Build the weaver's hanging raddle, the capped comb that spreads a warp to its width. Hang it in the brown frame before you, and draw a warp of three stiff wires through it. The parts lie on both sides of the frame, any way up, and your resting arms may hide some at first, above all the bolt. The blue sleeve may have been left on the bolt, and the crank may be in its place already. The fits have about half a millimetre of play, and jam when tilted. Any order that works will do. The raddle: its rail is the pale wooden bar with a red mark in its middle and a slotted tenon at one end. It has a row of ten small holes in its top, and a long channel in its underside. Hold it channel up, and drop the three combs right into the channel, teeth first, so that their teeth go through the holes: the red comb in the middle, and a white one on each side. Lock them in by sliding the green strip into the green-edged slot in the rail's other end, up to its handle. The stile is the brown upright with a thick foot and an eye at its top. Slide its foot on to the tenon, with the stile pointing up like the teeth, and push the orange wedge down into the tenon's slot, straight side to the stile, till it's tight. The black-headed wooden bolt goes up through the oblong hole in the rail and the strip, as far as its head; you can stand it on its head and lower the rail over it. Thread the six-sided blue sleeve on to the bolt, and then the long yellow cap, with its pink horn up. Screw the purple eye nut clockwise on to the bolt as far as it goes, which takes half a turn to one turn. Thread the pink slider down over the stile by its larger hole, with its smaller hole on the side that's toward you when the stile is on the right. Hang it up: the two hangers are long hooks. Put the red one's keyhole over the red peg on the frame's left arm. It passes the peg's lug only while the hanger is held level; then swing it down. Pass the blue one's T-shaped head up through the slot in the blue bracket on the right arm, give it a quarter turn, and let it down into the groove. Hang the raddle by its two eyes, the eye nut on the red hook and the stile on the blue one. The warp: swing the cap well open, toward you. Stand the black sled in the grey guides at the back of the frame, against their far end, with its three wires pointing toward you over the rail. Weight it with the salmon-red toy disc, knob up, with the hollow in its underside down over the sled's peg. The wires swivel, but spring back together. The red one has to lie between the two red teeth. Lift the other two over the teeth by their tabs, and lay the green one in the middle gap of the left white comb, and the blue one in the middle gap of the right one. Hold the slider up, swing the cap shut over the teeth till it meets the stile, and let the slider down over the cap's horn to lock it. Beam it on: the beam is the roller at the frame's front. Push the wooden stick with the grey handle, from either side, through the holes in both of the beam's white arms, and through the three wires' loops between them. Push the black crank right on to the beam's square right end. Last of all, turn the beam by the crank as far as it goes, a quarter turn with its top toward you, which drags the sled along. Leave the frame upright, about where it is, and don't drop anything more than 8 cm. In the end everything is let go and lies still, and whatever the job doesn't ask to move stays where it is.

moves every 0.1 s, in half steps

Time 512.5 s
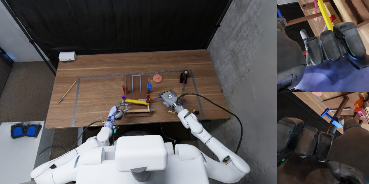C560 R539777405485583553521555419009e621730278 L481768381593511536466562570034e380733271

R445484481508492502494
R427482474510488502494
R455490484506494502494
R455488484508494502494
R443484481512492503494
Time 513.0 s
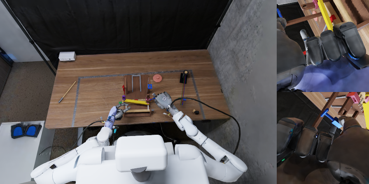C560 R526773400480579559526562426009e619734279 L481768381593511536466562570034e380733271

R427482472512488505494
R455490484508492504494
R457490486510492504494
R445488481514490503494
R437488477514490503494
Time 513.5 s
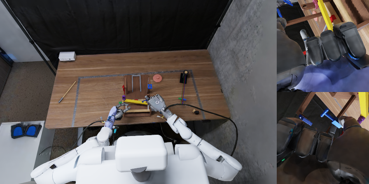C560 R512770395473571565530570435009e616739280 L481768381593511536466562570034e380733271

R457490484510492502494 Le504504492
R465490488508494504494 Le504504492
R466492490510494502494
R469496488508494502494
R474496491508494502494
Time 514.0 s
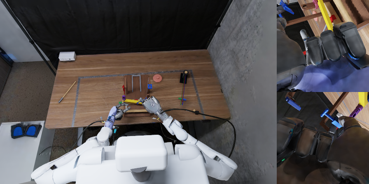C560 R504768392468565569532576443009e613743281 L481768381593511536466562570034e380733270

R478496493506496500494
R482498495504498500494
R484496495504498502494
R486496495504496502494
R486498495504496500494
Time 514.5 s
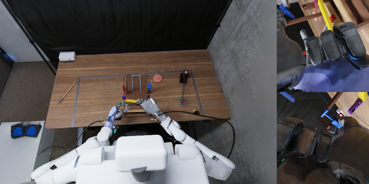C560 R500767391466562570533578447009e611745281 L481768381593511536466562570034e380733270

R486498497504498500494
R492498498
hold
hold
hold
L516502505498502500500
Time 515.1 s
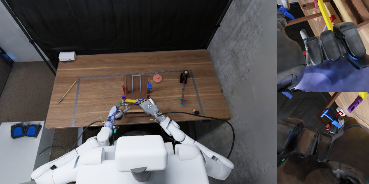C560 R498767390465561571534579448009e611746281 L481768382593511535466563570034e381734270

L530504509496502498500
L526500507
L524502505
L522504507498500500500
L522504507
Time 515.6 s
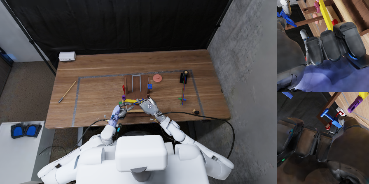C560 R498767390465561571534579448009e611746281 L487768384593511535467564569034e385741272

L518502505498500498500
L516502505
L516502505498502500500
L514504505
L508500504498500500492
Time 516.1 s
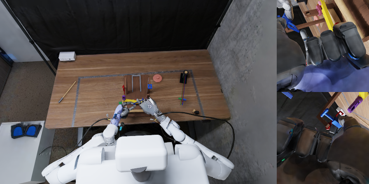C560 R498767390465561571533579448009e611746281 L491768385594510534468565569034e387744274

L502500506498500500492
L500498504e506508496
Le506506494
hold
hold
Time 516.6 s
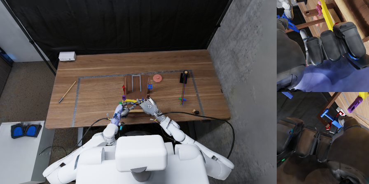C560 R498767390465561571533579448009e611746281 L491768385594511534468566568029e388745274

L500500500500500500471
L500500500500500500471
L500502500500500500482
L500502500500500500482
L500502500500500500482
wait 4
R498500500500500500514
R498500500500500500508
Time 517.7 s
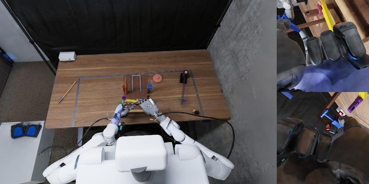C560 R498767390465561571533579448011e611746281 L491768386594510534468565569021e388745274

hold
hold
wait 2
R504500500500500500510
R508500500500500500510
R508500500500500500506
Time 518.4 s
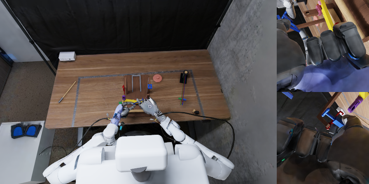C560 R499767390465561571533579448021e611746281 L491768386594510534468566568021e388745274

hold
hold
hold
R509488486
R513474473
R527468477494502498500
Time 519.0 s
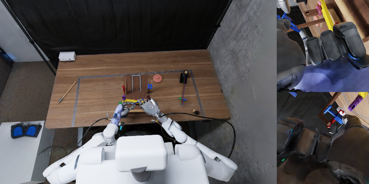C560 R501764387465562570534578447022e614742280 L491768386594510534468566568021e388745274

R541472488486506495500
R553478513478512493500
R559482529474514491500
R541484524484508493500
R541480526486506495500
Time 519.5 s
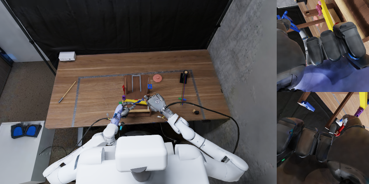C560 R512760390474575561532567433022e620731279 L491768386594510534468565568021e388745274

R551484528476508495500
R549478530482508493500
R547474530484506495500 L500502504508506498490
R555476531478504497500 L498504506516512495490
R562470539480506495500 L494514506516512497490
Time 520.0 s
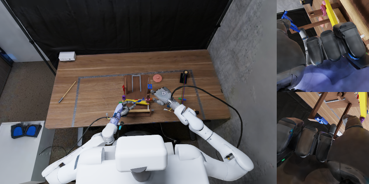C560 R524758396480587545531549418022e623725282 L491767386595506530473561574021e387744273

R564466541484506495500 L492516506514512497490
R562466537484504497500 L494512506516512495490
R564468537482504499500 L492514508516512497490
R564468537484504499500 L494512506508506498490
R566468537484504499500 L494506506
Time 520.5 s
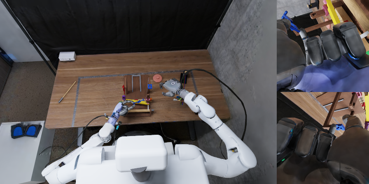C560 R539751404482594530528534410022e626720288 L490770387598500521482553583021e387744274

R566468535484502501500
R568470535488502503500e501498526
R571474531488502503500e499504524
R569476529488500505500
R571482525490500508500
